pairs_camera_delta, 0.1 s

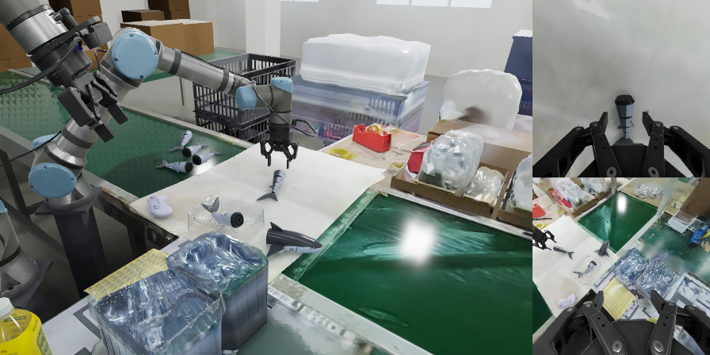R -275 -87 677, 47 76 45, 8 47 -88, 88. L 47 -46 1373, -1 88 47, 96 14 -24, 68. Camera 681, 0 -88 -47

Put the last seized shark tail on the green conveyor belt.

L: position x=+1 y=+5 z=+2 rotation rx=+0.0 ry=+0.0 rz=+0.1 grip=-1
